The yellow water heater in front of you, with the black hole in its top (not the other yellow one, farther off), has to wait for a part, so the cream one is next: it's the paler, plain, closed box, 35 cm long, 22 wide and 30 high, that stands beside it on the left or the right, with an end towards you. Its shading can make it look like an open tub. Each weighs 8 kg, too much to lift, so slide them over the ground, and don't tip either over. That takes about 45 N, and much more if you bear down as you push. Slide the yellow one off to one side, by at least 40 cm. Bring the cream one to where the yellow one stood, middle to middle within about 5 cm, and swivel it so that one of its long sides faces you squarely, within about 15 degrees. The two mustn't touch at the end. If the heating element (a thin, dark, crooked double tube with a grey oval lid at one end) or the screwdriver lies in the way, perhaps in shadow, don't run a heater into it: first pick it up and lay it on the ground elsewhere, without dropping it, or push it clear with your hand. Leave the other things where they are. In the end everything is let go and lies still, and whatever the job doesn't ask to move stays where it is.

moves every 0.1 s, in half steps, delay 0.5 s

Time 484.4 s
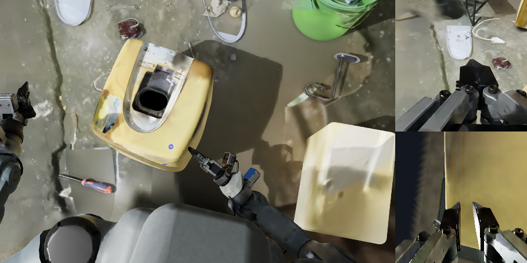C578 R493788299428461558470592524015e590754207 L380752341498542591600500502000e371680192

R465480495504492505500
R467480495504494507500
R465480495506494507500e474512505
R463480496506494507500
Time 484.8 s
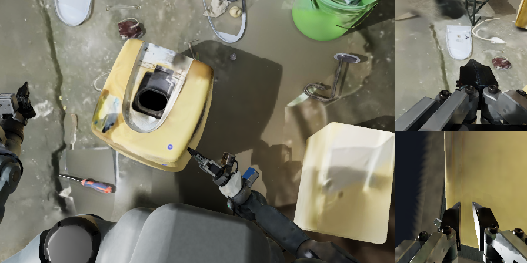C578 R491788298428460557468591525014e589755208 L380752341498542591600500502000e371680192

R466480497504494507500
R471478500504494507500
R471478500504494507500
R468478499506494507500
